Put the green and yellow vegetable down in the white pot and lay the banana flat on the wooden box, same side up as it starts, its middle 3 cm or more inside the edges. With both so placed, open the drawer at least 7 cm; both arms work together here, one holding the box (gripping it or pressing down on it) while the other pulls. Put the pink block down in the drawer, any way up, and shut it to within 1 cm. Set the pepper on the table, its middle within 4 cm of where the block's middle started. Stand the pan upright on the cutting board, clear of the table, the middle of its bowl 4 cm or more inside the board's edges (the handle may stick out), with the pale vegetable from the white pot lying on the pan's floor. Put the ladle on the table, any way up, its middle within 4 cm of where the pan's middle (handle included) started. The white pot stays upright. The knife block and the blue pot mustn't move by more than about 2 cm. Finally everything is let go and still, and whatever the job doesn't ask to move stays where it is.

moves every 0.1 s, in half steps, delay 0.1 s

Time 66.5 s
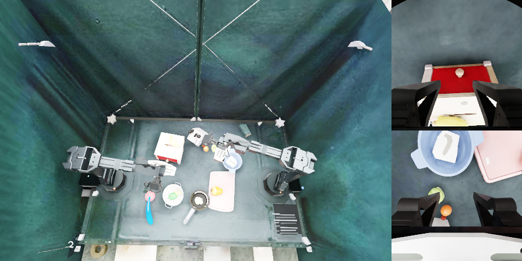C564 R544775333501600500462501408054 L467781322506593535596504473045

R500524417499480498500 L502476411478516505500
R498524418499480498500 L500476412479516507500
R498524418499480498500 L500476412478516505500
R498524418499480498500 L502478411478518505500
R498522418499480498500 L500480412478516505500
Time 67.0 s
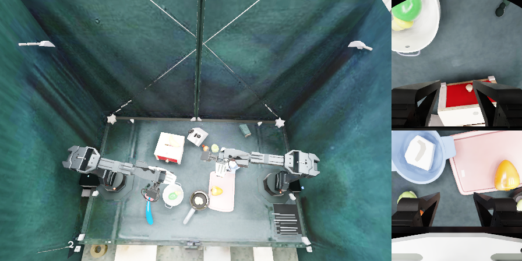C564 R543778316501600501477501403054 L468776308505598521593503463045

R500524417500480500500 L500478412479516507500
R500524421500480500500 L498482413479516507500
R500522428499482498500 L497484420481516506500
R501518445499488498500 L496490434485514505500
R501522458499490498500 L495490441486512504500
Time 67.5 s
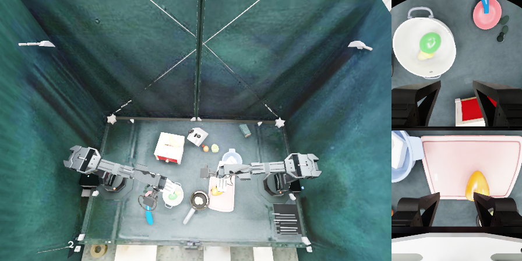C564 R542781302499600501489500401054 L469772296504599510590501456045

R503526468500492496500 L494490443488512503500
R502528471500494496500 L495492445489512505500
R502528475500494496500 L495494450489510505500
R502526479500494496500 L494496457491508504500
R503524483500496496500 L493496459493508503500
